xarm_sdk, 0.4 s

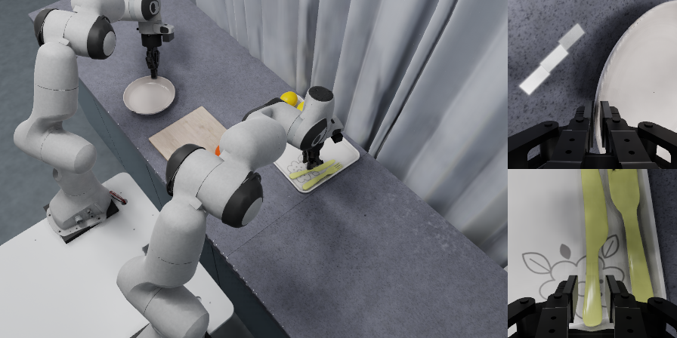R 631 -141 62, -1 0 -100, -28 -96 1, 23. L 463 563 39, -34 -39 -86, -57 -64 52, 6. Camera -25 -664 1265, 35 43 -83, 78 -63 0
right.set_servo_cartesian([630.8, -140.7, 62.0, 179.7, 0.6, -16.4])
right.set_gripper_position(232)
left.set_servo_cartesian([463.2, 562.9, 39.0, 148.8, -0.1, -41.8])
left.set_gripper_position(57)

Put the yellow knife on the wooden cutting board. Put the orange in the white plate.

right.set_servo_cartesian([635.1, -140.4, 38.1, 180.0, 0.0, -16.8])
right.set_gripper_position(234)
left.set_servo_cartesian([476.9, 578.1, 71.8, 148.9, -0.1, -41.6])
left.set_gripper_position(226)
